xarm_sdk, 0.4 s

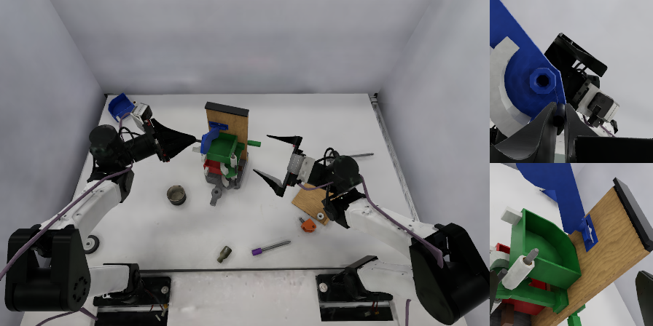R 286 -54 255, 33 93 14, 73 -34 60, 92. L 317 134 283, 48 -87 1, -1 1 100, 7. Camera -109 9 852, 53 -2 -85, -2 -100 1
right.set_servo_cartesian([286.2, -54.4, 254.9, 76.8, -52.2, 171.2])
right.set_gripper_position(848)
left.set_servo_cartesian([317.1, 133.9, 283.1, 89.4, -0.4, 29.0])
left.set_gripper_position(62)

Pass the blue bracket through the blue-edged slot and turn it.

right.set_servo_cartesian([286.2, -54.3, 255.1, 76.7, -52.2, 171.3])
right.set_gripper_position(849)
left.set_servo_cartesian([319.9, 133.5, 282.6, 89.7, 0.1, 29.9])
left.set_gripper_position(0)
